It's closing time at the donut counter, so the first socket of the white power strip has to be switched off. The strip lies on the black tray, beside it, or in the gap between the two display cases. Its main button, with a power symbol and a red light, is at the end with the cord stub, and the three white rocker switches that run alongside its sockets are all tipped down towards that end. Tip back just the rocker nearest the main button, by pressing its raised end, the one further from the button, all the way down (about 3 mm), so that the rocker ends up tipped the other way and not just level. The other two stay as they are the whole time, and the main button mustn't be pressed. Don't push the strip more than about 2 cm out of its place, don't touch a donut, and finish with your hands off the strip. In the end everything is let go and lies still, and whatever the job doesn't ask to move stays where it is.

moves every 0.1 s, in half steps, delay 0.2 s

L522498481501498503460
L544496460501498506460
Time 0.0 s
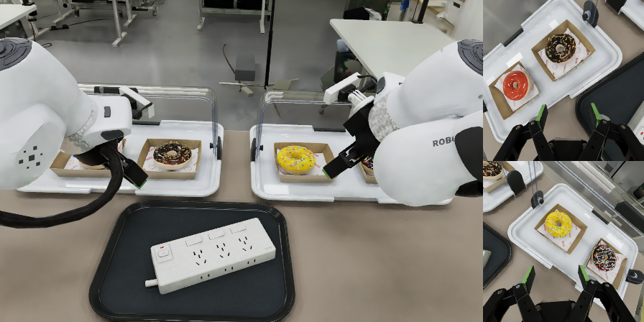C538 R552608388481585550579483559087e598500264 L443617385517589542583510445087e396500268

L536496464501498506460
L529496469501496506460
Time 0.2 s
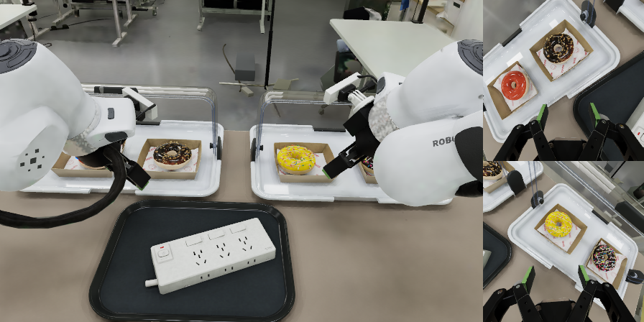C538 R552608388481585550579483559087e598500264 L448617381515589542583512445075e397500266

L536498464501496506460
L556496449503498507460
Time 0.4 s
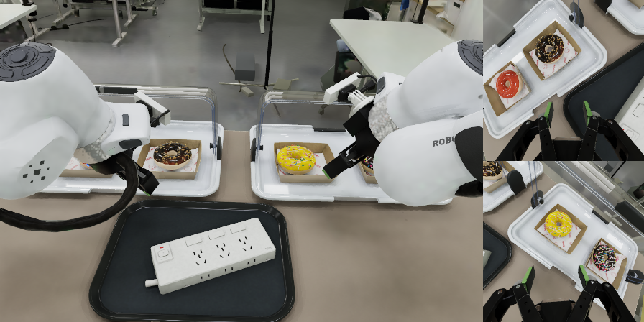C538 R552608388481585550579483559087e598500264 L450617378513589543583513446056e399500263

L529496469501498506460
L524500475501496506463
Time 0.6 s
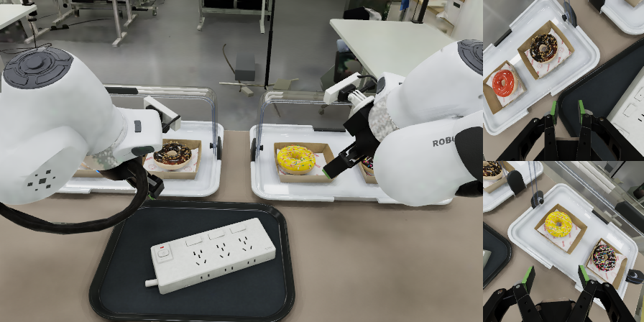C538 R552608388481585550579483559087e598500264 L457616372511589543583515446037e400501260

L540502467501496506473
L557500452503498507482
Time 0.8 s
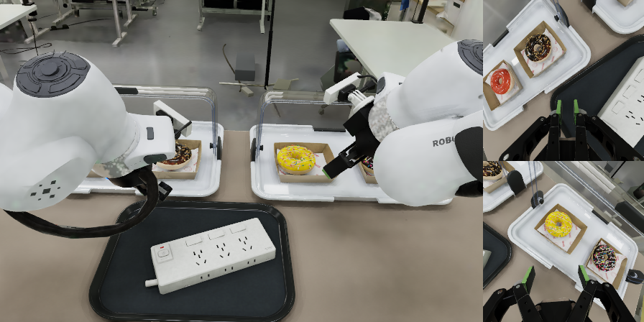C538 R552608388481585550579483559087e598500264 L458616370509590543583517447018e401501258

L530496470501498506492
L526500476501496506500
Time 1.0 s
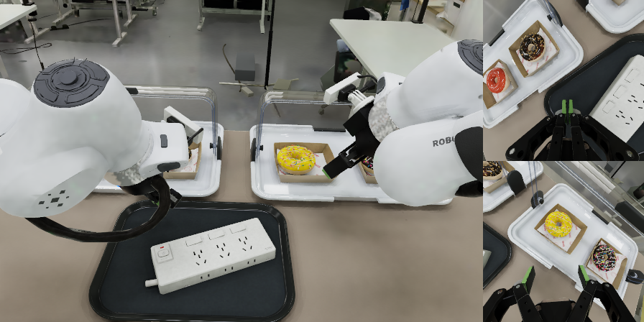C538 R552608388481585550579483559087e598500264 L466617364507590544583519448000e403502255

L536504469
L547506459501498506500
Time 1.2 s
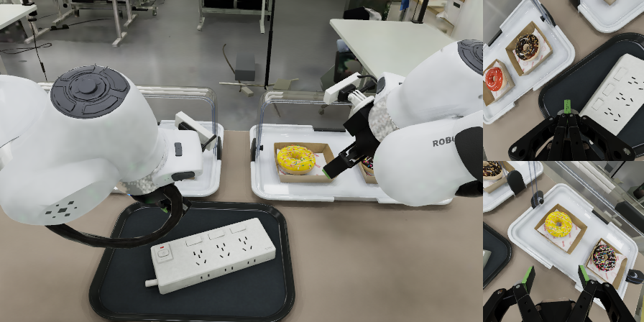C538 R552608388481585550579483559087e598500264 L467617362505590544583520449000e404502254

L532504471
L514500490
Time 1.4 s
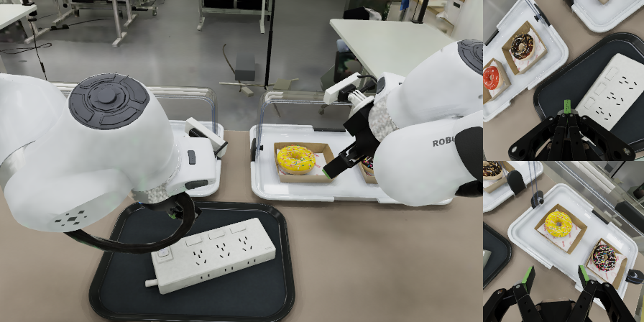C538 R552608388481585550579483559087e598500264 L473618357504590544583522449000e405502253

L513502492501498503500
L513506487
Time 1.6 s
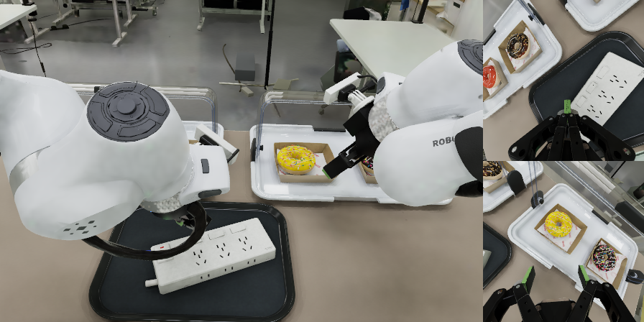C538 R552608388481585550579483559087e598500264 L475617356503590544583522449000e406502252

L520506485502498504500
L514504490
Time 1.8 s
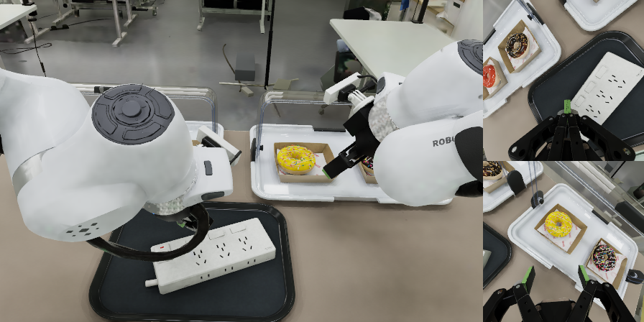C538 R552608388481585550579483559087e598500264 L476618354502590544583523450000e406503252

L512502493
L510502492
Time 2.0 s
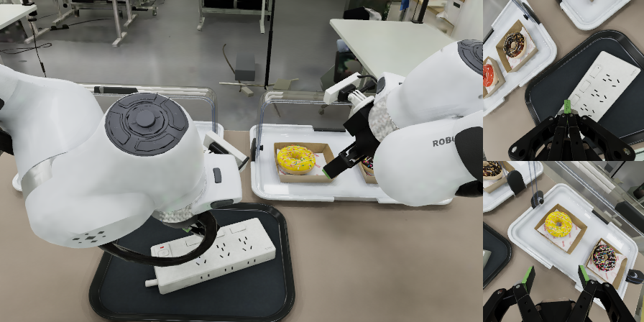C538 R552608388481585550579483559087e598500264 L478619353501589545583525450000e407503252

L510504492
L510504492501498503500
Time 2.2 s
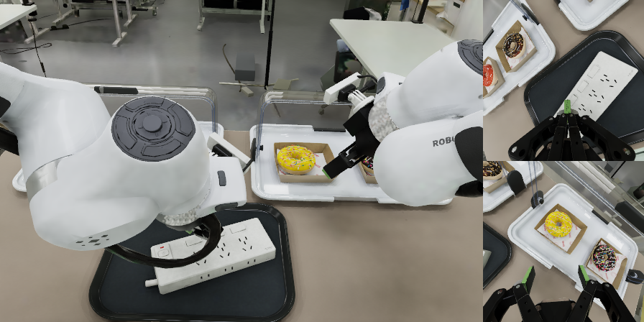C538 R552608388481585550579483559087e598500264 L479619352501589545583525450000e407503252

L509504494
L506500499
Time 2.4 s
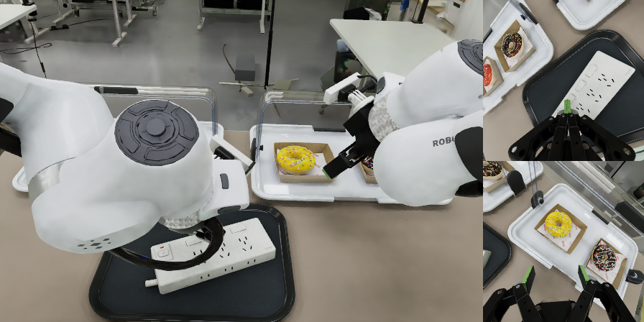C538 R552608388481585550579483559087e598500264 L480619351500589545583525451000e408503252

hold
hold
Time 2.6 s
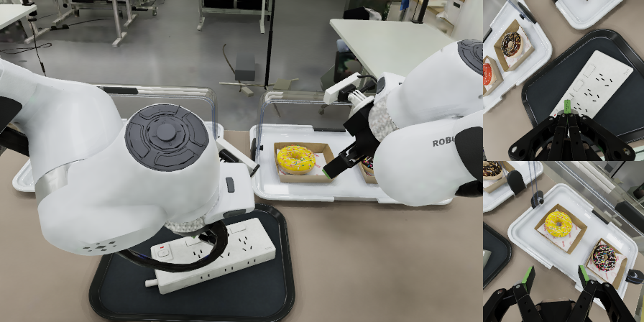C538 R552608388481585550579483559087e598500264 L481619350499589545583526451000e408503252

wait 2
L501504506
L500506510
L502506511
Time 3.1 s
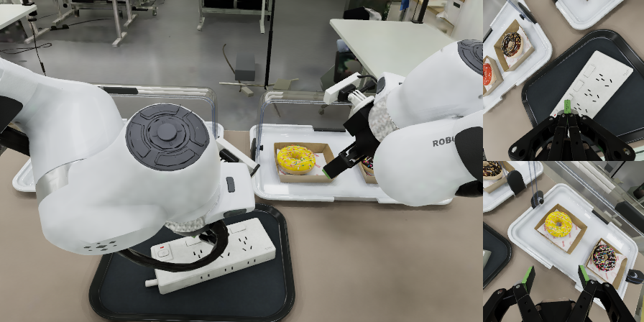C538 R552608388481585550579483559087e598500264 L480620351499589545583526451000e409503253

L503506509
L502508508
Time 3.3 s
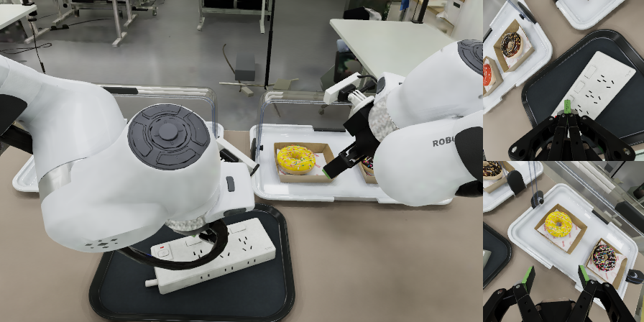C538 R552608388481585550579483559087e598500264 L480620352499589545583526451000e409503254

L503508507
L503510507
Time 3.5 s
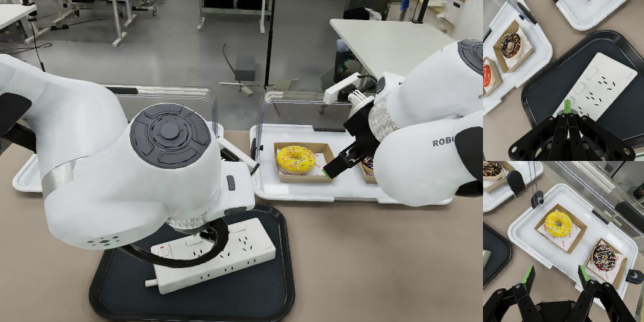C538 R552608388481585550579483559087e598500264 L481621353499589545583526451000e410503255

L503510507
L501510506
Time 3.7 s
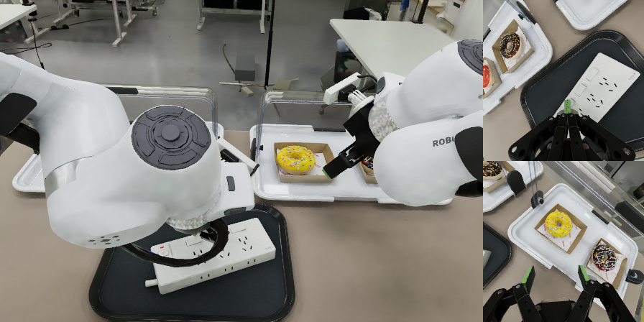C538 R552608388481585550579483559087e598500264 L481622354499589545583526451000e410502256

L499510504
L502512501
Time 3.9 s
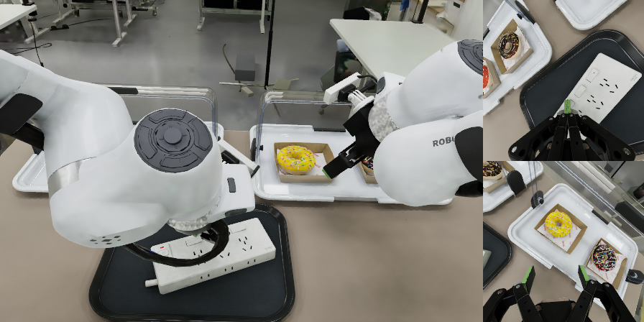C538 R552608388481585550579483559087e598500264 L481623354499589545583526451000e411502258

L502510501
L502510501
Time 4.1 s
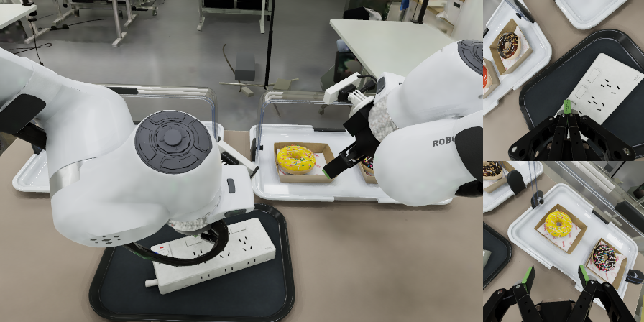C538 R552608388481585550579483559087e598500264 L481624354499589545583526451000e412502259

L501510503
L500512500
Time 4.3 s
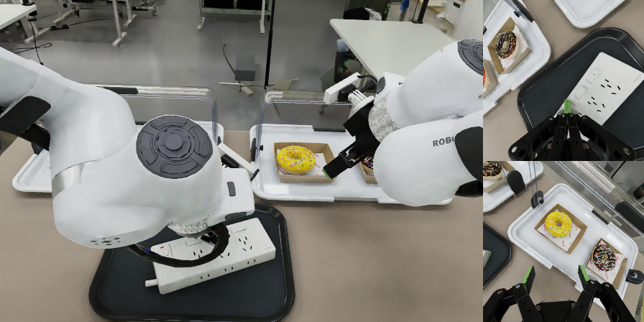C538 R552608388481585550579483559087e598500264 L481625355499589545583526451000e412502260

L500510500
L499510497
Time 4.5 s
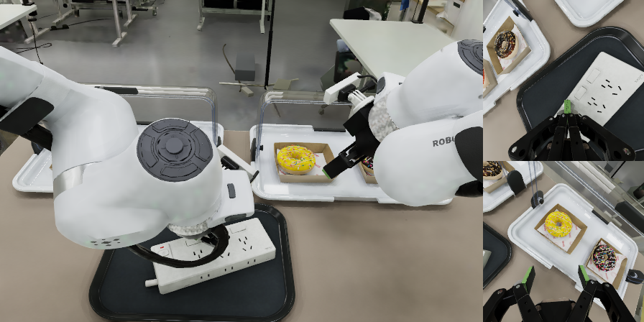C538 R552608388481585550579483559087e598500264 L481626355499589545583526451000e413502260

L499514497
L500500500
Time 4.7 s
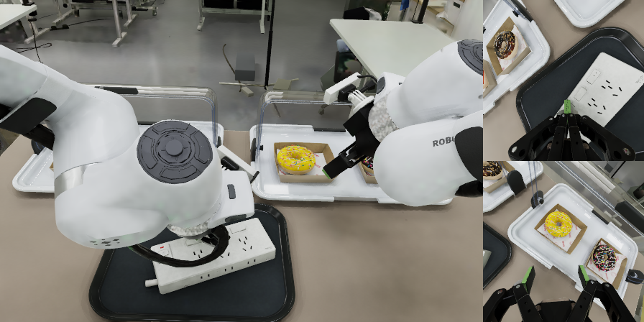C538 R552608388481585550579483559087e598500264 L481626355499589546583526451000e413502261

L500500500500500500500
hold
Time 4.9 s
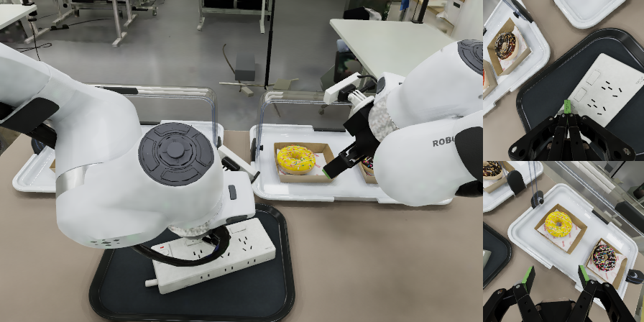C538 R552608388481585550579483559087e598500264 L481626355499589546584526451000e413502261

hold
L498488499
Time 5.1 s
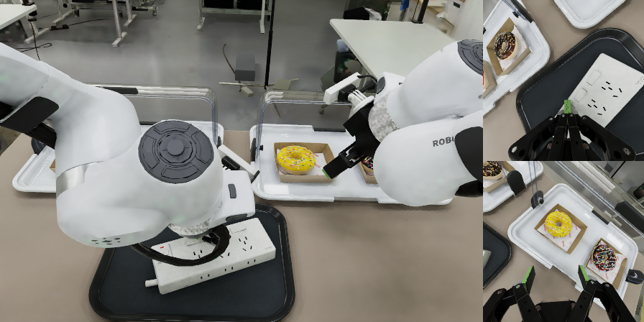C538 R552608388481585550579483559087e598500264 L481626355499589546583526451000e413502261

L498474499
L496456485
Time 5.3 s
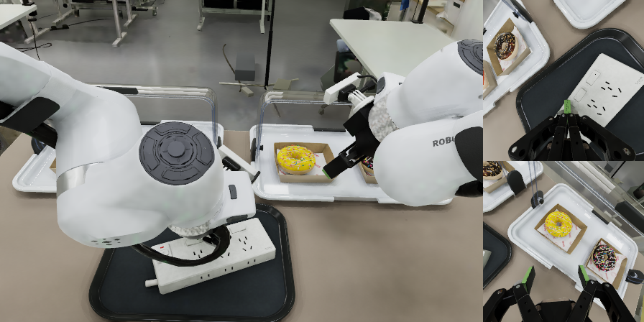C538 R552608388481585550579483559087e598500264 L481626355499589546583526451000e413502260

L494448469
L492468476
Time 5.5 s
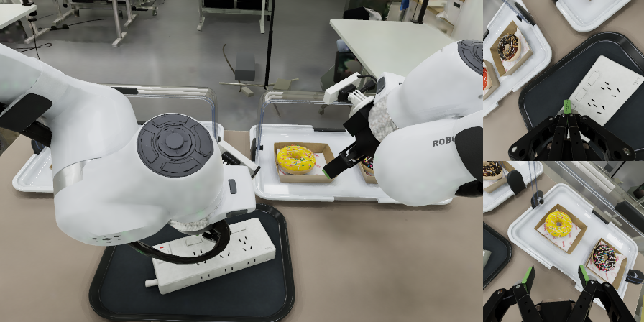C538 R552608388481585550579483559087e598500264 L481622355499589546583526451000e411503256

L494492491
L498508503
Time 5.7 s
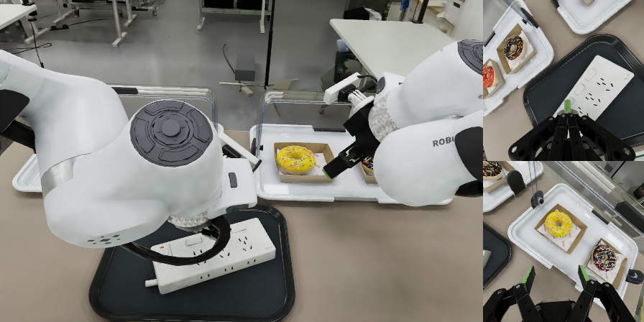C538 R552608388481585550579483559087e598500264 L481617351499588547583527452000e409503252

hold
hold
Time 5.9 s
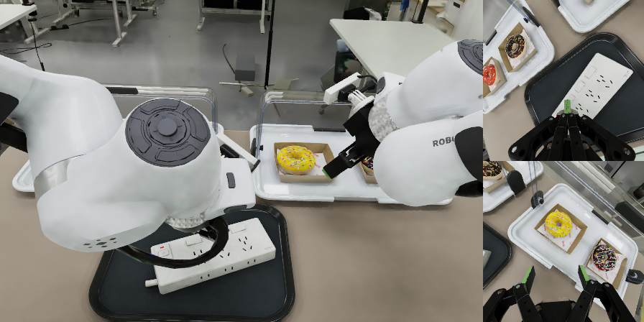C538 R552608388481585550579483559087e598500264 L480618352499589546584526452000e408503251

hold
hold
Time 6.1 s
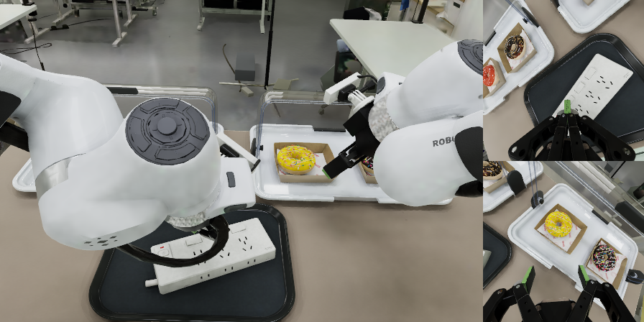C538 R552608388481585550579483559087e598500264 L481618352499589546583526451000e408503251

hold
L499484494500500500540
L500470493500500500540
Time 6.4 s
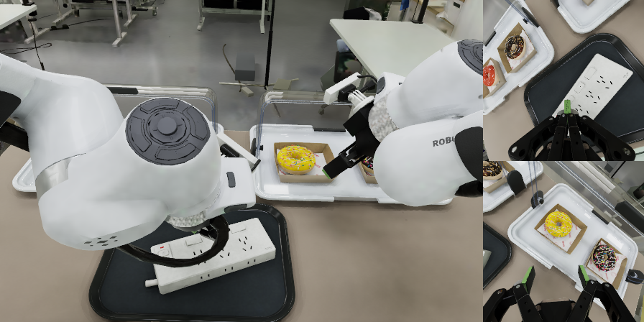C538 R552608388481585550579483559087e598500264 L481618352499589546583526451000e408503251

L501454488500500500540
L499452487500500500540
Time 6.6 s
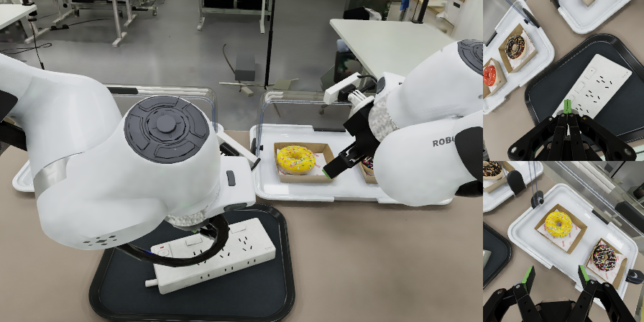C538 R552608388481585550579483559087e598500264 L481615351499588547583526451011e406503249

L498456489498500499540
L500462490497500501540
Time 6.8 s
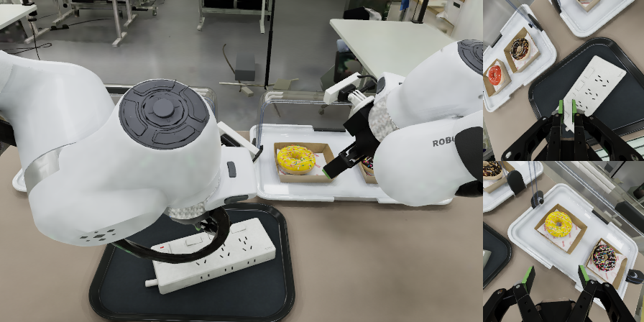C538 R552608388481585550579483559087e598500264 L481609350499588547583527452029e404504245

L502472494497500501540
L502478494500500500540
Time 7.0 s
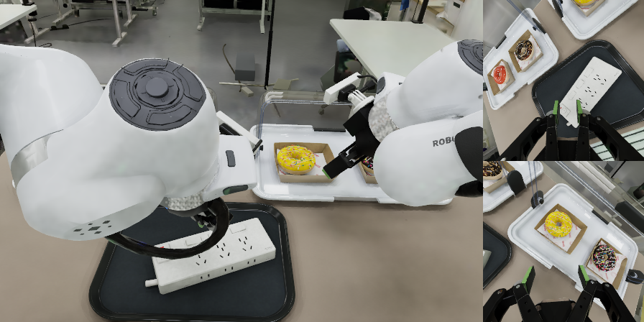C538 R552608388481585550579483559087e598500264 L480605349499588547583526451048e402504243

L499490497500500500531
L499498497500500500522
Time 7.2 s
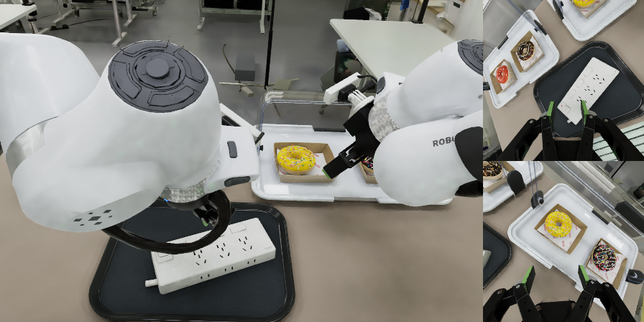C538 R552608388481585550579483559087e598500264 L481603349499588547583526452066e400505242

L500502500498500499513
hold
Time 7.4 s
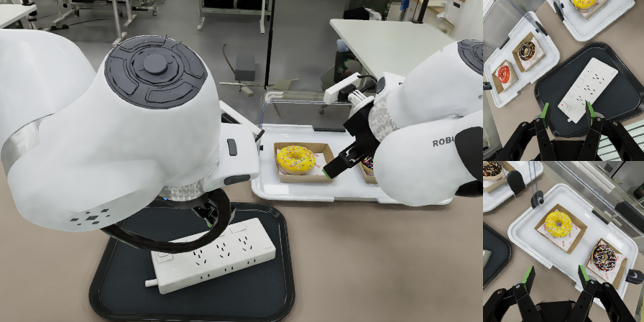C538 R552608388481585550579483559087e598500264 L480602348499588547583527452084e400505241

hold
hold
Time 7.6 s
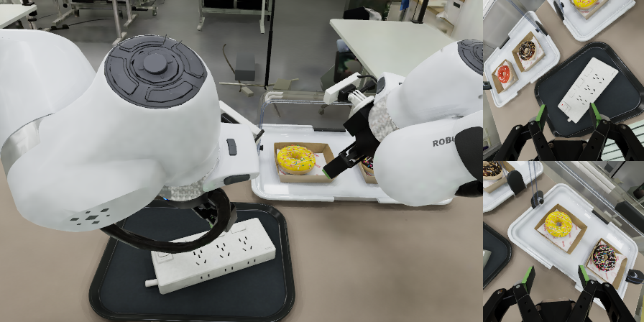C538 R552608388481585550579483559087e598500264 L480602348499588547584526452087e400505241

hold
hold
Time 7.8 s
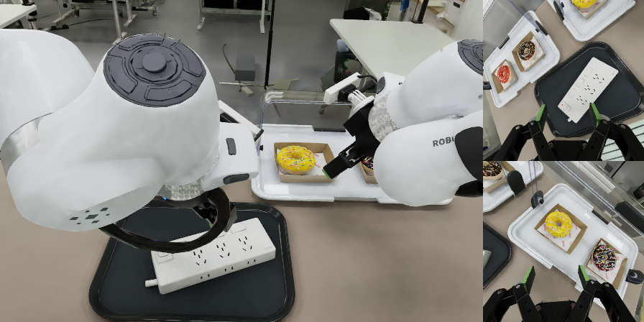C538 R552608388481585550579483559087e598500264 L480602348499588547584526452087e400505241

hold
hold
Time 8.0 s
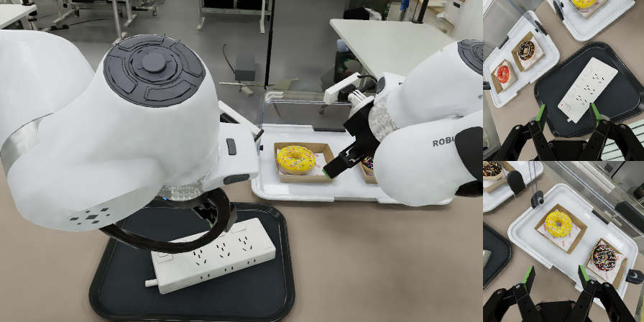C538 R552608388481585550579483559087e598500264 L481602348499589546584526452087e400505241

hold
hold
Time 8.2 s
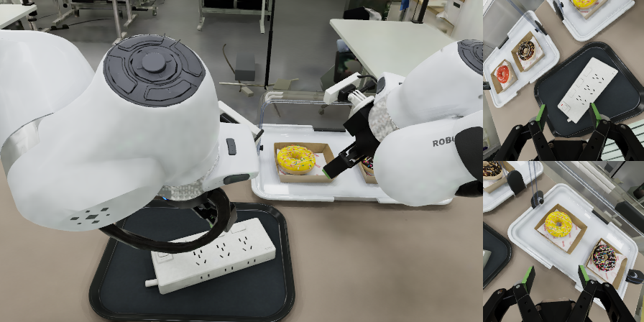C538 R552608388481585550579483559087e598500264 L481602348499589546584526452087e400505242

hold
hold
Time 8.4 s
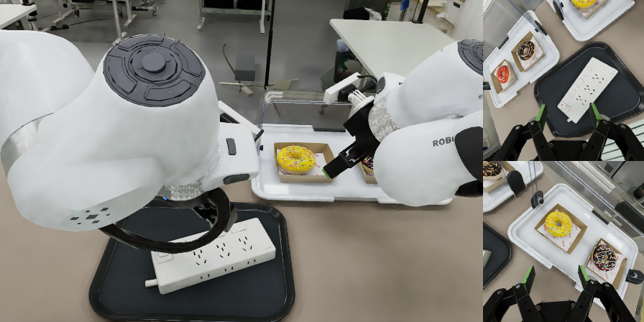C538 R552608388481585550579483559087e598500264 L481602348499589546584526452087e400505242

hold
hold
